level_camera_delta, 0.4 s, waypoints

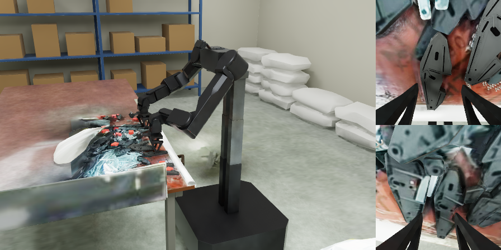R -292 765 2086, -1 100 -2, -58 1 81, 44. L -182 763 1703, -2 100 1, -29 -2 96, 61. Base. Camera 796, 0 34 94, 100 0 0

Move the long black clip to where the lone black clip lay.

R497505507501501500501 L499506498499500500501 B500500500
